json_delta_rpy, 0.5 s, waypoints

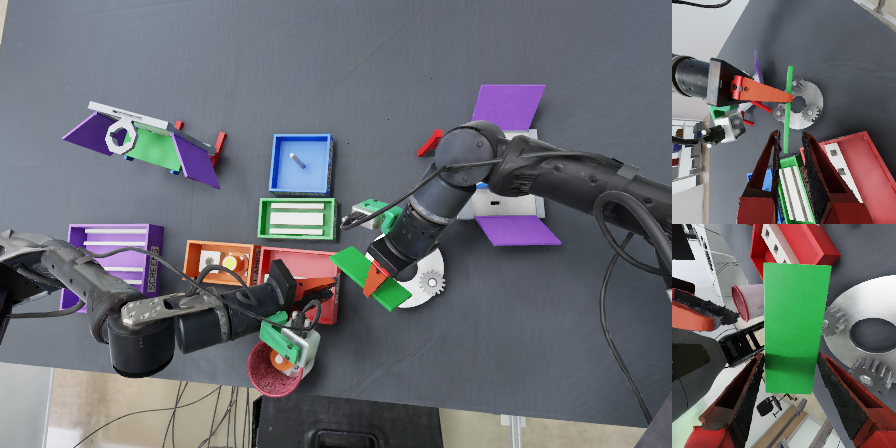R 287 -173 120, -61 47 -63, 37 -53 -76, 53. L 277 -93 156, 20 -72 -66, -74 33 -59, 22. Camera 297 -210 676, 13 19 -97, 1 -98 -19

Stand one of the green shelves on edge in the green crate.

{"right": {"position": {"x": 0.3, "y": 14.7, "z": 0.2}, "rotation": {"roll": 1.0, "pitch": 1.2, "yaw": 1.5}, "grip": 0.54}, "left": {"position": {"x": 1.3, "y": -5.9, "z": -7.2}, "rotation": {"roll": -0.2, "pitch": -0.3, "yaw": -0.1}}}
